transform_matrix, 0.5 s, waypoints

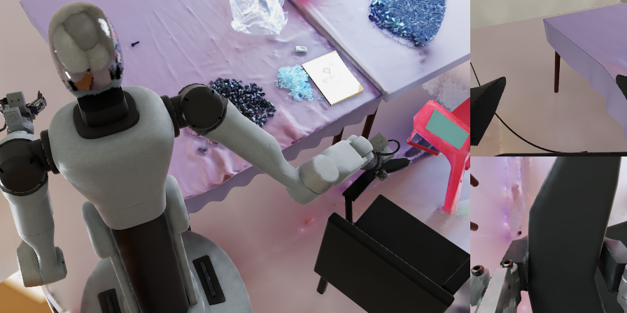R -5 -845 -100, 9 -52 -85, -98 -18 1, 49. L 532 219 178, 95 -12 -29, -12 -99 1, 98. Camera -846 17 1649, 52 -20 -83, -36 -93 0
right matrix: 0.157 -0.984 0.088 -0.005 -0.837 -0.180 -0.517 -0.845 0.524 0.008 -0.852 -0.100; gripper: 0.049
left matrix: 0.291 -0.122 0.949 0.532 -0.025 -0.993 -0.120 0.219 0.957 0.011 -0.291 0.178; gripper: 0.098

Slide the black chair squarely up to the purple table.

right matrix: 0.489 -0.818 0.303 0.093 -0.691 -0.575 -0.438 -0.672 0.532 0.005 -0.847 -0.094; gripper: 0.008
